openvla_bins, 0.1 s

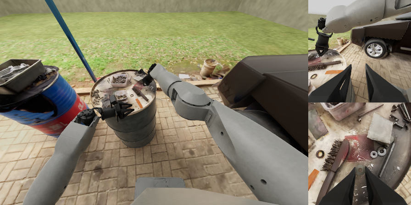R -83 -164 878, -44 35 83, 51 -66 55, 23. L -132 31 565, 89 -19 42, 42 71 -57, 35. Base. Head 0 51. Camera 629, 0 -62 -78

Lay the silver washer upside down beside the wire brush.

128 129 130 128 128 128 36 128 129 129 128 128 128 103 128 128 128 128 128
